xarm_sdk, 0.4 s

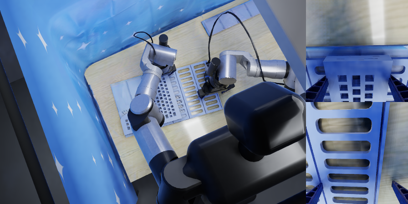R 248 -132 19, -8 9 -99, -15 -98 -8, 103. L 428 60 29, -1 -1 -100, -14 -99 1, 86. Camera 97 248 1373, 17 -8 -98, -42 -91 0
right.set_servo_cartesian([247.9, -132.4, 19.4, -175.3, 5.2, -8.5])
right.set_gripper_position(850)
left.set_servo_cartesian([428.4, 59.8, 28.6, 179.4, 0.2, -8.2])
left.set_gripper_position(707)

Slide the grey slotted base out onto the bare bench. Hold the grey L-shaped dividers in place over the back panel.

right.set_servo_cartesian([242.7, -159.9, 18.6, -175.5, 5.3, -8.6])
right.set_gripper_position(849)
left.set_servo_cartesian([428.4, 59.5, 28.6, 179.3, 0.2, -8.2])
left.set_gripper_position(366)
